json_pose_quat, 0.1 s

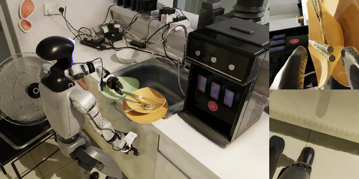R 249 -186 -275, 56 -2 -83, 7 -99 7, 77. L 296 -67 80, -15 -96 -22, 9 21 -97, 37. Camera -443 -793 784, 63 54 -56, 65 -76 0
{"right": {"position": [0.249, -0.186, -0.275], "rotation": [0.025, 0.956, 0.044, 0.289], "gripper": 0.077}, "left": {"position": [0.296, -0.067, 0.080], "rotation": [0.032, -0.081, -0.778, 0.623], "gripper": 0.037}}

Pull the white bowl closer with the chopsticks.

{"left": {"position": [0.299, -0.075, 0.074], "rotation": [-0.001, -0.131, -0.772, 0.622], "gripper": 0.036}}
